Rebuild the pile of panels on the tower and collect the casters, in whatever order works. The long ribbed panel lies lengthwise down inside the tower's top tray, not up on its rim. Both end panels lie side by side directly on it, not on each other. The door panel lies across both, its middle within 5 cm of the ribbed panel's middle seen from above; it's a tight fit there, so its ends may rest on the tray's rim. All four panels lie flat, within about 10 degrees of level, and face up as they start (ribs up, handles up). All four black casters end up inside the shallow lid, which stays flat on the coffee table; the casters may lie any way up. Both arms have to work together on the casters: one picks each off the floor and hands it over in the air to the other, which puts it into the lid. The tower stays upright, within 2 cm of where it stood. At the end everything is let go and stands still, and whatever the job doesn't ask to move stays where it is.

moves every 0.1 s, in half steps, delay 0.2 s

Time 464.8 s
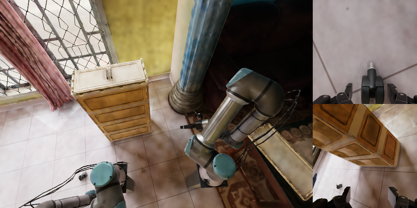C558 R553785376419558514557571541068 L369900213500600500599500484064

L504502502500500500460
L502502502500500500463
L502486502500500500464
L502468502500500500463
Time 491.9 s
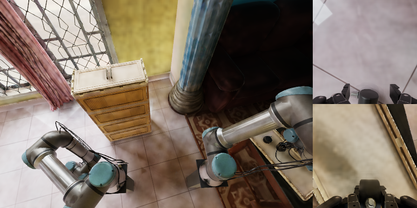C558 R720767328500600500400500499036 L335885309502600503568501427072

R500512496500500500521 L484496491
R500506496500500500519 L490498497
R498504496500500500505 L494498498
R498502496 L496500500
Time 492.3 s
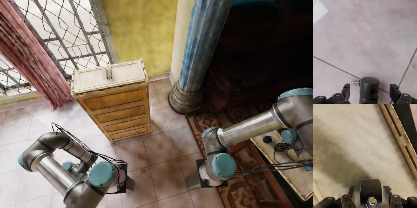C558 R720771328500600500400500499055 L331884305501600500565500424072

hold
hold
hold
hold
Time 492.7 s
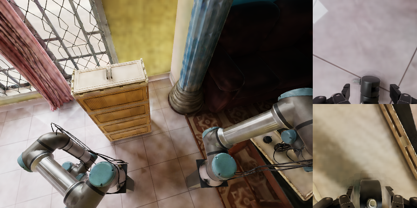C558 R720771328500600500400500499057 L330884305500600500565500424072

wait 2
R502482500 L502520496500508500500
R502464500 L502538494500516500500
R502442500 L503570490500520500500
R502424500 L503594488500522500500
R502414500 L503600490498516500500
R502408500 L504598492498512500500
R502410500 L502572494498506500500
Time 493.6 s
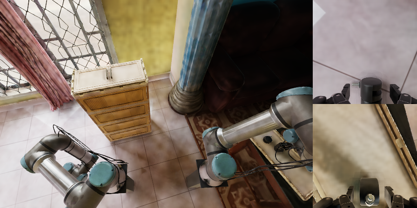C558 R720765328500600500400500499057 L330891305500600500560500420072

R502416500 L502546496
R502438500 L502526498500502500460
R502458500 L502514498500502500460
R502476500 L502508498500502500460
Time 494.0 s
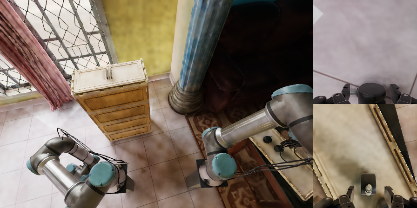C558 R720755328500600500400500499057 L330900304500600500557500418072

R502488500 L502504498
R502494500 L502502498500500500460
L504496498500500500460
L504480498500500500460
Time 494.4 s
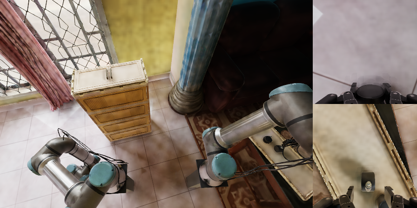C558 R720751328500600500400500499057 L330901304500600500556500417049

R500504500 L504464498500500500460
R500504500 L502432500
R500504500 L498404502
R498506500 L498400502
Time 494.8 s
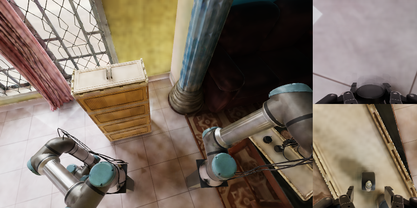C558 R720750328500600500400500499057 L331900304500600500556500417049

R498504500 L498404502
R498504500 L498430502
L498454502
L498474500
